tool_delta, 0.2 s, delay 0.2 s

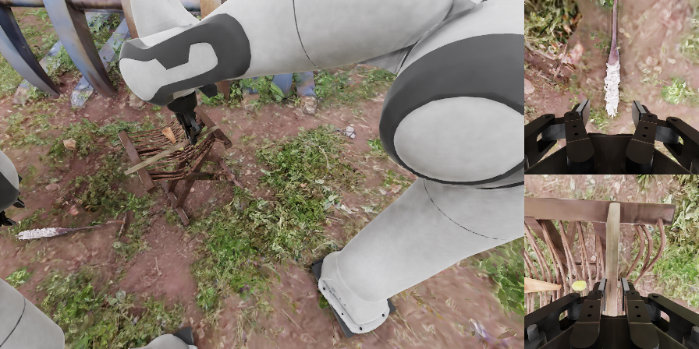R -207 460 439, -6 100 -6, 63 -1 -78, 15. L -774 622 268, -20 98 -3, 12 0 -99, 50. Camera 802, 0 83 55, 100 0 0

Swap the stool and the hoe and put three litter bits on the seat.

R509501507502506503485 L500500500500500500501
